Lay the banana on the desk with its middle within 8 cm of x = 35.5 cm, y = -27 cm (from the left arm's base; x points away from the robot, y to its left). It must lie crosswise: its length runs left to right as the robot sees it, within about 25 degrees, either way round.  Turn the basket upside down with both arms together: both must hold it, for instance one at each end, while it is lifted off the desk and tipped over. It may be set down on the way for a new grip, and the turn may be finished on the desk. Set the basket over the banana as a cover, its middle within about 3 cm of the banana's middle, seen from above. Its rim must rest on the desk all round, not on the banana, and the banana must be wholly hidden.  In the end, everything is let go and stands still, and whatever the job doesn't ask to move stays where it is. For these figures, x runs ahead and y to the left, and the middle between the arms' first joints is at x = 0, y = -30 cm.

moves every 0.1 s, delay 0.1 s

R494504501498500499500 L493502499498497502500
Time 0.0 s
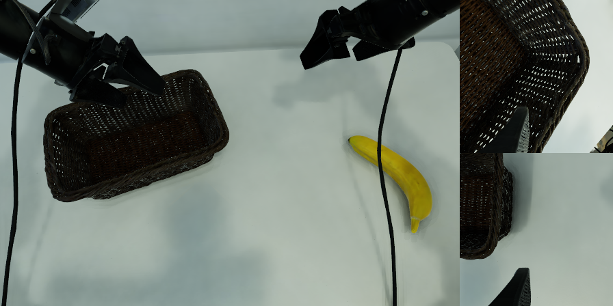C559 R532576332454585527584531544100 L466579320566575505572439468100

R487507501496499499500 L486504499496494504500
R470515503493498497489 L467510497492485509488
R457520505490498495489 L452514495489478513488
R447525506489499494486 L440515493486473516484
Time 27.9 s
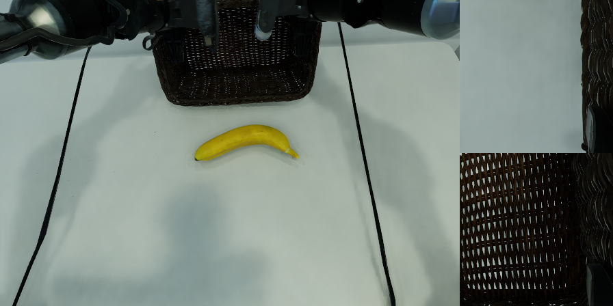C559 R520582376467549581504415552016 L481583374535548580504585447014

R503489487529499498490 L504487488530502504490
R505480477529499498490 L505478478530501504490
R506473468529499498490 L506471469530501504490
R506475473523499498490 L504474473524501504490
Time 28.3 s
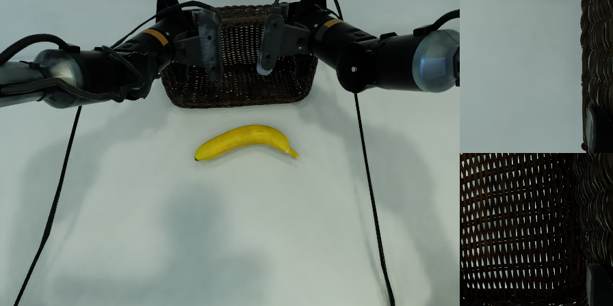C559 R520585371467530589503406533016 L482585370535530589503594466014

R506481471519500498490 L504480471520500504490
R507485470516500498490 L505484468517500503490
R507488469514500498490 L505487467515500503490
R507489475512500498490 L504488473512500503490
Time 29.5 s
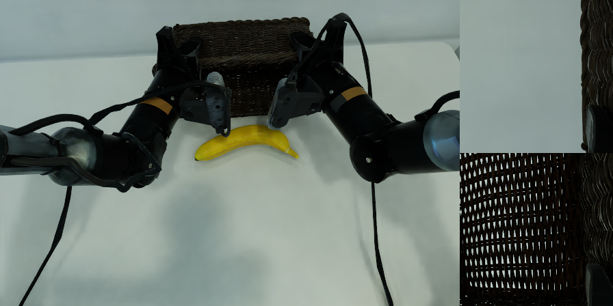C559 R522582350464503593502400504017 L484582349534502594501600497014

R506508498502502499490 L502511495
R506508499501503499490 L502510497
R506508500500503498490 L502510497
R505508500499503498490 L502510498
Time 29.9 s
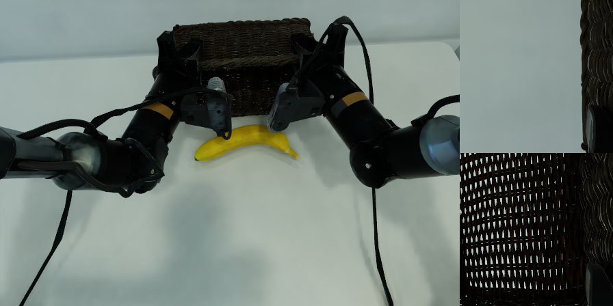C559 R522582349464500593502400501017 L484582348534500594501600500014

R505508500499503498490 L502510498
R505508501499502498490 L502510498
R505508501499502498490 L502510498
R505508500499502498490 L502510498
R505507500 L501509498
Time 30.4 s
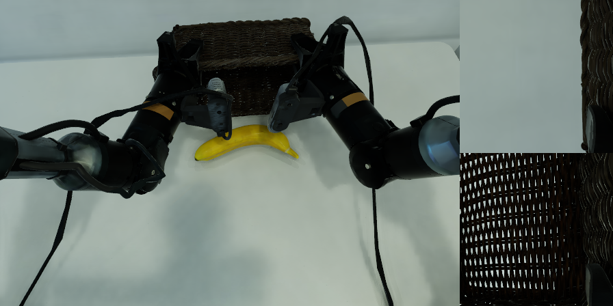C559 R522582349464499593502400500017 L484582348533499594501600501014

R504507501 L501509498
R503507501 L501510499
R503506501 L501509499
R503505501 L501509499
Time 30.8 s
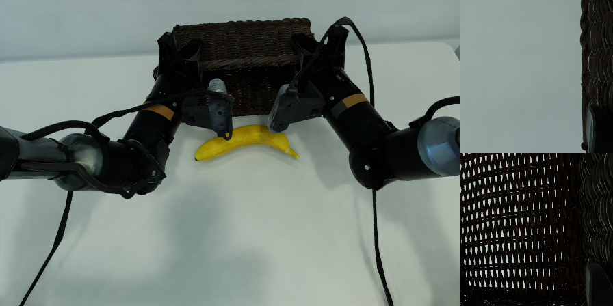C559 R523582349464499593502400499017 L485582348533499594501600501014

R503505501 L501509499
R503502501498501499514 L500504499499500501514
R502499501 L500499500
R502500499497500501500 L500499498
R502497497493500514490 L499498497496500489489
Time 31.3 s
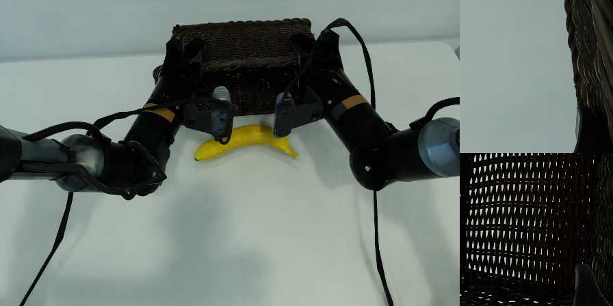C559 R523584348464501593487401496030 L485583348534500594489599504027

R502499492491501518494 L500499491495500485493
R502501487490501519500 L499502486493499485500
R502501484490501517500 L498505483492499486500
R502502483489502518500 L498505482491499486500
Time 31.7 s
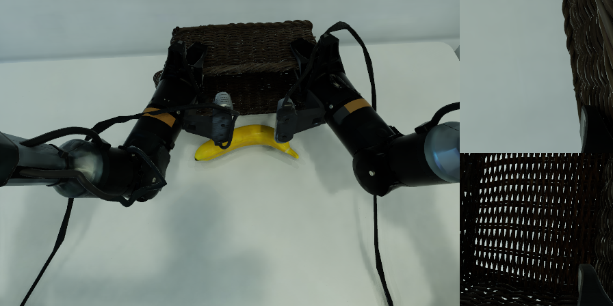C559 R523584346464503593484401497026 L486583345534500594486599505022

R502501487490502519500 L498504485491499485500
R502500490490502519500 L497504488491499485500
R502500494491502519500 L497503493492499485500
R502500497491502519500 L497503495493499485500
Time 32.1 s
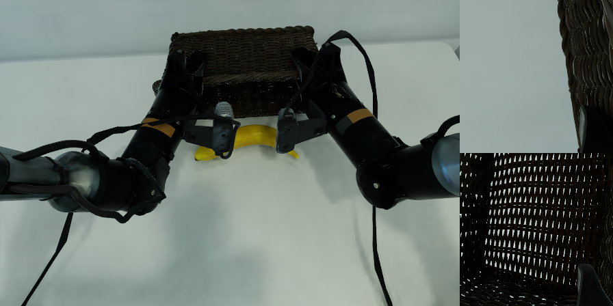C559 R523585342464505593484401499027 L486583341534501594487599503022

R503499499491502519500 L497503497493499485500
R503499499491502519500 L497503497493499485500
R502499499492502519500 L497503497493499485500
R502499499492502518500 L497503497493499485500
R502499500492502518500 L498502498493499486500
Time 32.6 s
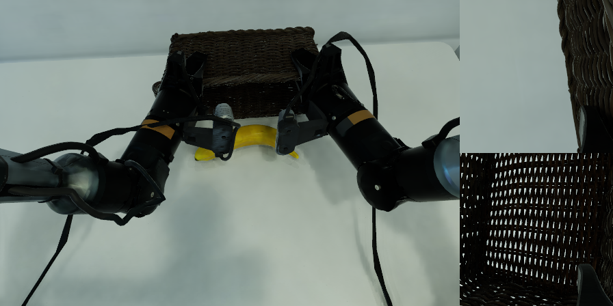C559 R523585341464506593484401500027 L486583340534502594487599503022

R502499501493502517500 L498502499494499487500
R502499501494502516500 L498502500494499488500
R502499501494502515500 L497502501495499489500
R502499501495502513500 L497502501495499490500
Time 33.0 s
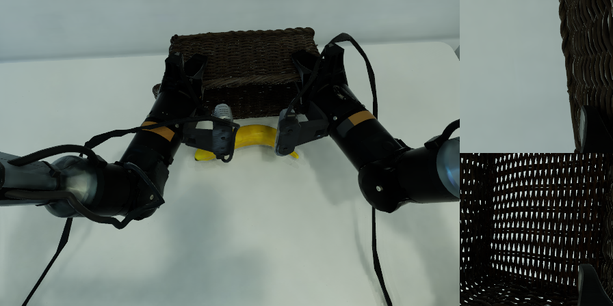C559 R523585341463507593488401502026 L486583340534502594490599502022

R502499502496502512500 L497502501495498491500
R502499501496502511500 L497502502496498492500
R502499501496502510500 L497502502496499493500
R502500501496502510500 L497502502497499493500
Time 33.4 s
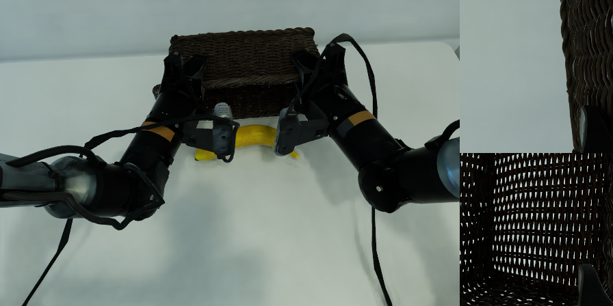C559 R523585340463507593490401503026 L486583339534503594492600500022

R502500502497501510500 L497502502497499493500
R502499499496501510504 L497502500496499493504
R502498497495502510500 L497501498496499493500
R503499492494502510505 L497502492495499493505
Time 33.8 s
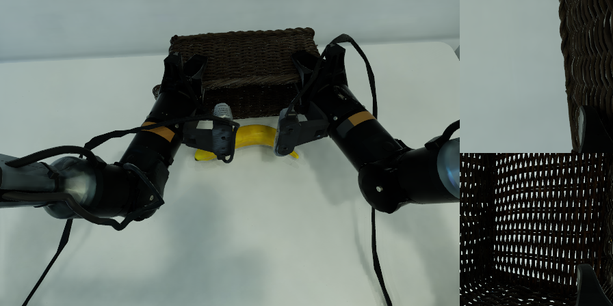C559 R523585340463508593490401504029 L486583339535503594492600499025

R503499487493502510500 L497501487494498492500
R503500483493502510508 L497503484493498492508
R503501482493502510506 L497504483494498492507
R504499483495502510515 L496501484495498492517
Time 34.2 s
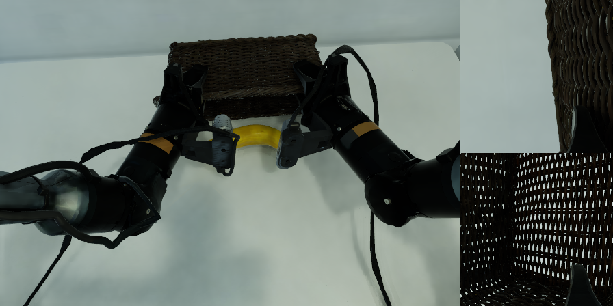C559 R523587335463514592489401510037 L486586334535508593492599494034

R505495485496503510513 L495498485496497492514
R505492485497503511519 L494495485496497492521
R505488486498504512513 L494492486498497491514
R504480489500504513520 L495485488500496490521
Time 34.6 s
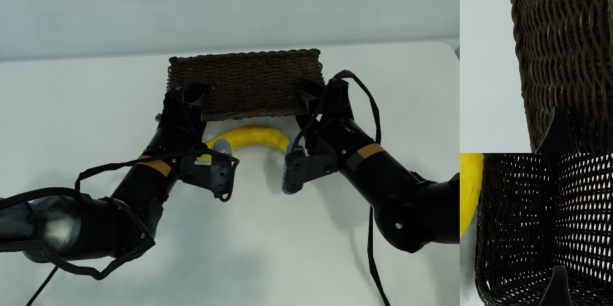C559 R524593328463523590486403519057 L486591327535518592489598485056

R504474493502505514514 L496479491502496489515
R502476494501505514512 L497481492501496488512
R501481494500505514505 L498485492500496488505
R501487494498505514500 L499491491499495488500
